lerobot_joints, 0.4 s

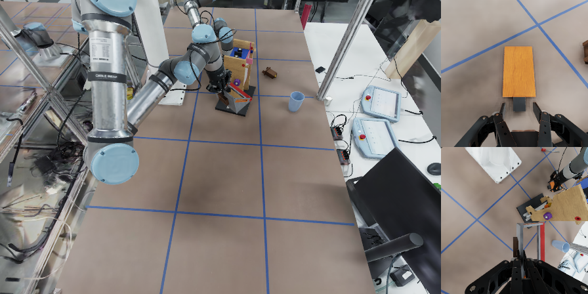R joints 49 -91 139 -86 118 -75, 380 -346 316, 21 21 -95, 69 66 30, 7. L joints -26 -121 -96 -86 -96 -129, 411 204 22, 13 22 -97, 87 -50 0, 66. Camera 414 -1141 1008, -3 58 -82, 100 6 0
{"right_j1.pos": 49.2, "right_j2.pos": -90.9, "right_j3.pos": 139.2, "right_j4.pos": -85.6, "right_j5.pos": 118.4, "right_j6.pos": -75.4, "right_grip.pos": 8, "left_j1.pos": -26.1, "left_j2.pos": -121.0, "left_j3.pos": -96.3, "left_j4.pos": -86.0, "left_j5.pos": -96.5, "left_j6.pos": -129.3, "left_grip.pos": 75}

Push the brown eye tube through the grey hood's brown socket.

{"right_j1.pos": 49.2, "right_j2.pos": -90.9, "right_j3.pos": 139.2, "right_j4.pos": -85.6, "right_j5.pos": 118.4, "right_j6.pos": -75.4, "right_grip.pos": 0, "left_j1.pos": -29.7, "left_j2.pos": -119.6, "left_j3.pos": -103.7, "left_j4.pos": -84.7, "left_j5.pos": -100.7, "left_j6.pos": -136.2, "left_grip.pos": 97}
